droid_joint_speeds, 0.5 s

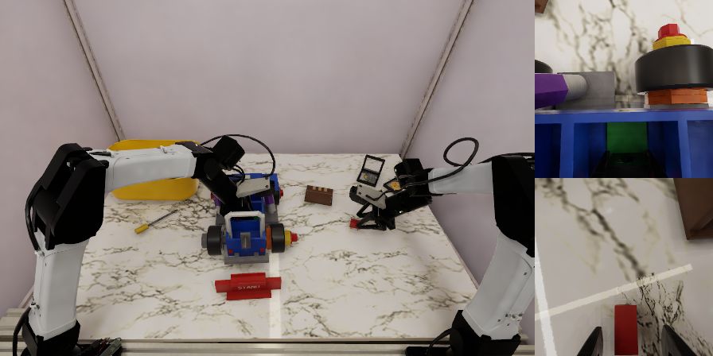R joints 3 106 62 -30 -38 -66, 361 -286 40, 20 62 -76, 96 -29 2, 42. L joints -40 119 96 -44 23 44, 338 46 88, 4 -52 -85, -100 -5 -1, 26. Camera -161 -1 647, 76 0 -65, 0 -100 1

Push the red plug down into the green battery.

[0.01, 0.02, 0.00, 0.03, 0.00, 0.01, 0.55, 0.00, 0.00, 0.00, 0.00, 0.00, 0.00, 1.00]
